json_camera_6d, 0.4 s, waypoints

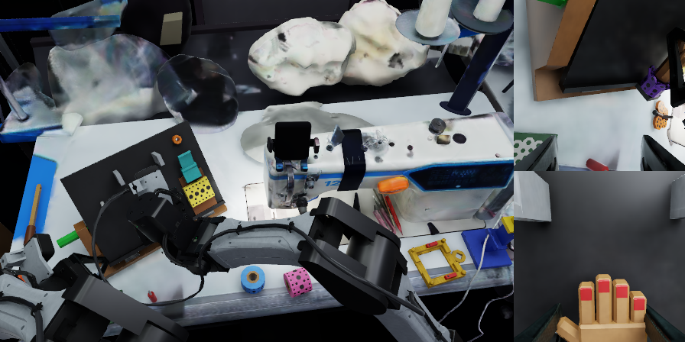R -214 59 836, -49 -35 80, 84 -44 32, 49. L -293 180 745, 26 -17 95, 68 -67 -30, 52. Camera 820, 0 -58 -81
{"right": {"position": [-0.214, 0.059, 0.836], "rotation": [-0.242, -0.824, -0.512, 0.838, -0.444, 0.319], "gripper": 0.049}, "left": {"position": [-0.293, 0.180, 0.745], "rotation": [-0.687, -0.724, 0.060, 0.679, -0.669, -0.303], "gripper": 0.052}}

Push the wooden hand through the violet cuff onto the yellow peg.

{"right": {"position": [-0.213, 0.061, 0.837], "rotation": [-0.233, -0.826, -0.513, 0.840, -0.436, 0.322], "gripper": 0.036}, "left": {"position": [-0.293, 0.180, 0.746], "rotation": [-0.686, -0.726, 0.058, 0.680, -0.667, -0.304], "gripper": 0.052}}
